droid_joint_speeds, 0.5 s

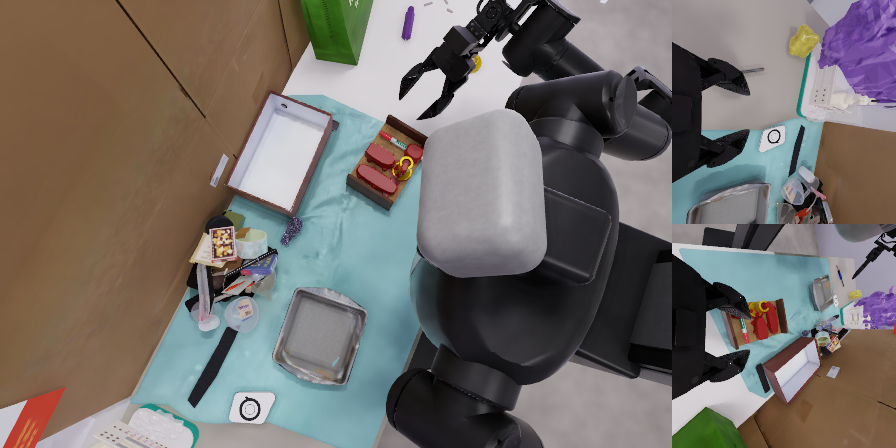R joints 47 -22 -47 -136 -2 14 84, 215 -328 190, 34 60 -72, 90 -44 6, 60. L joints 39 4 64 -134 0 61 -59, 149 559 124, 61 7 -79, 19 -98 5, 66. Camera 199 141 1059, 7 -16 -98, -91 -41 0

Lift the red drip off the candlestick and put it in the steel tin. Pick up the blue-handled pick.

[0.03, -0.50, 0.47, -0.12, 0.22, -0.14, 0.04, 0.59, -0.16, 0.10, 0.03, 0.38, -0.07, 0.33, 0.37, 0.48]
